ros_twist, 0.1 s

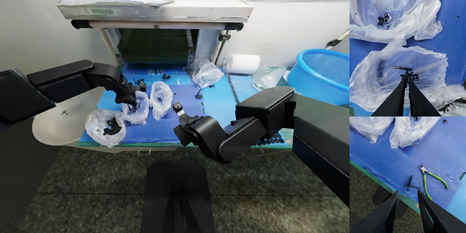R 375 -12 78, 37 26 -89, 57 -82 0, 41. L 527 227 63, 2 -17 -98, -100 -10 0, 8. Base. Camera 219 23 469, 49 -1 -87, -1 -100 0

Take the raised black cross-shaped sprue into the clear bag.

right_twist: {linear: {x: -0.003, y: -0.013, z: -0.016}, angular: {x: -0.03, y: 0.03, z: -0.04}}
right_gripper: {position: 0.042}
left_twist: {linear: {x: -0.006, y: -0.005, z: -0.012}, angular: {x: 0.01, y: 0.08, z: 0.02}}
left_gripper: {position: 0.000}
cmd_vel: {linear: {x: 0.000, y: 0.000}, angular: {z: 0.00}}
